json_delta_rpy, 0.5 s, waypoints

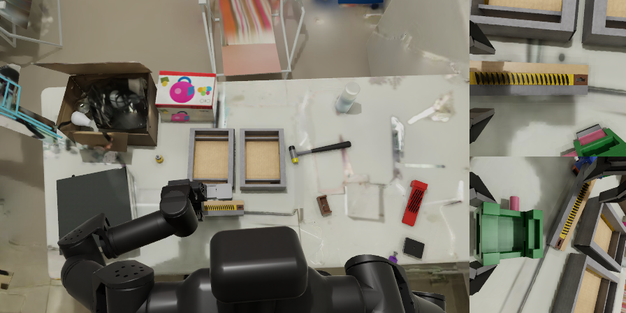R 140 -37 60, 64 30 -71, 43 -90 0, 66. L 293 149 81, -3 -10 -99, -100 -4 3, 66. Camera 36 23 1308, 33 0 -94, -3 -100 -1

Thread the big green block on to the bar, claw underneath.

{"right": {"position": {"x": 0.5, "y": -0.6, "z": 0.2}, "rotation": {"roll": 0.0, "pitch": 0.1, "yaw": 0.1}, "grip": 0.24}, "left": {"position": {"x": 2.3, "y": 7.9, "z": -4.0}, "rotation": {"roll": 1.4, "pitch": -1.6, "yaw": -0.5}}}
